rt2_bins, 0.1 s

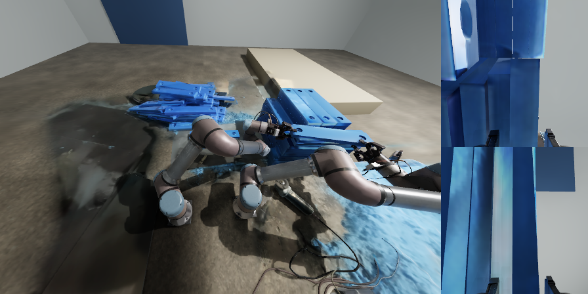R 219 -911 353, 99 10 0, 0 0 100, 48. L 324 -536 355, -33 -94 0, 0 0 100, 48. Camera -203 5 893, 63 -9 -77, -9 -99 4

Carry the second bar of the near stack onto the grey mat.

0 128 128 128 128 128 128 127 128 128 128 128 128 128 128
